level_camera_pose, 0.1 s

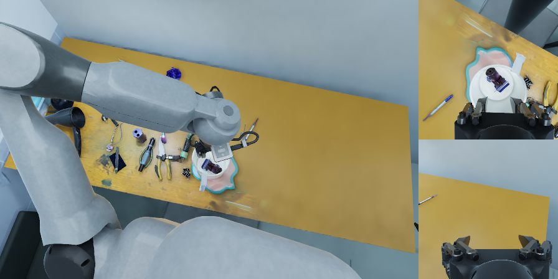R 608 726 5, -18 60 78, 98 4 20, 89. L 6 762 205, -1 100 0, -95 -1 -30, 43. Camera 946, 0 95 32, 100 0 0
R652681251482560578598504520089 L502690301499600500405499470043

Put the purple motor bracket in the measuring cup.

L502688302499600500405499470044
